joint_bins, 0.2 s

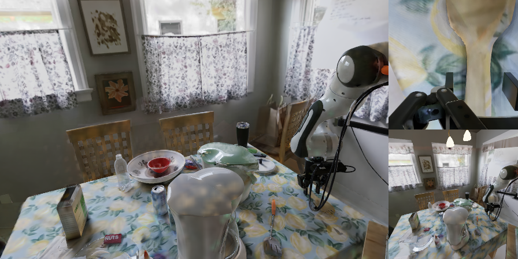R joints -44 40 -6 -118 8 153 -12, 348 -417 16, -7 7 -100, 68 74 1, 55. Camera 171 558 701, 63 -68 -37, -75 -66 -6

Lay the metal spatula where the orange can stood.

141 105 124 111 127 126 151 161
